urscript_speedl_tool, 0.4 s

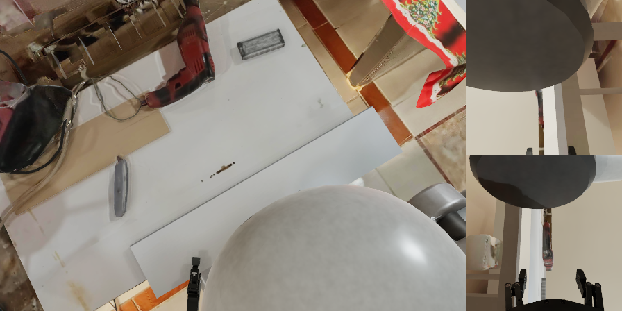R 210 911 11, -91 6 41, -4 -100 6, 69. L -86 956 -92, 7 0 100, 0 100 0, 49. Camera 965, 0 98 17, 100 0 0

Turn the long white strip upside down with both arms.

speedl(in_tool([0.006, -0.048, 0.010, -0.02, 0.00, -0.03]), a=5) # right
rq_move(0) # right
speedl(in_tool([0.000, 0.000, 0.000, 0.00, 0.00, 0.00]), a=5) # left
rq_move(77) # left
